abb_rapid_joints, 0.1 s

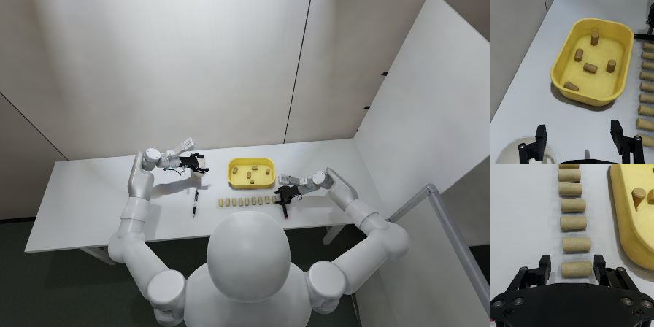R joints 77 58 -95 -82 45 4 56, 457 -179 59, 8 70 -71, 100 -6 6, 44. L joints -67 40 52 -58 -29 23 -71, 593 169 187, 27 -77 -58, -95 -33 0, 71. Camera -112 7 1248, 55 -3 -84, -6 -100 -1
T_ROB_R: MoveAbsJ [76.7,58.2,-95.3,-81.6,44.6,3.9,56.0], vmax, fine, tool0;
T_ROB_R: g_MoveTo 44.3;
T_ROB_L: MoveAbsJ [-66.7,40.4,51.8,-58.0,-29.3,23.2,-71.3], vmax, fine, tool0;
T_ROB_L: g_MoveTo 70.8;

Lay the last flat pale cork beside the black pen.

T_ROB_R: MoveAbsJ [80.3,63.3,-94.0,-85.4,45.2,5.9,59.8], vmax, fine, tool0;
T_ROB_R: g_MoveTo 43.6;
